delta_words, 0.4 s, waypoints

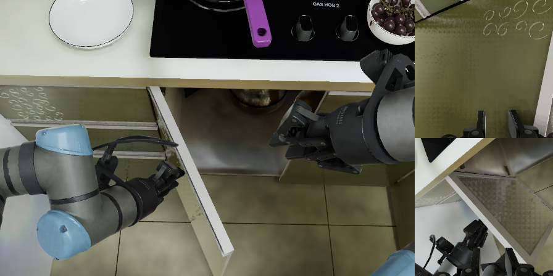R 114 517 222, -50 83 24, 75 55 -36, 29. L -69 792 264, 47 70 54, 46 -72 52, 28. Camera 694, 0 91 41, 100 0 0

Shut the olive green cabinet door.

R near 1 tipaway 0 open 1 L right 25 down 1 away 13 tipaway 2 ccw 1 tipright 1 open 1
